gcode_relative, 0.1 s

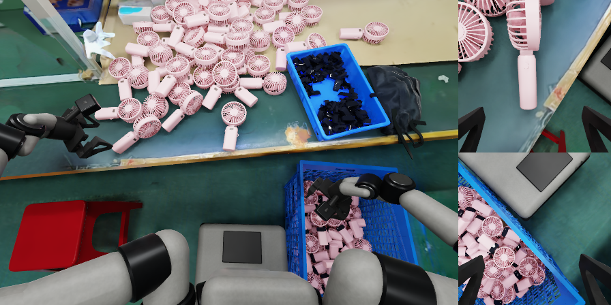R 235 -248 -66, -27 29 -92, 71 70 1, 88. L 391 438 133, 28 -34 -90, -78 -63 0, 89. Camera 124 47 678, 38 2 -93, 3 -100 -2

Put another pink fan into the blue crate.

T1 G91 G1 X12.3 Y16.0 Z13.8 A0.9 B-0.7 C3.9 S90.0
T2 G91 G1 X0.0 Y0.0 Z0.0 A0.0 B0.0 C0.0 S90.0
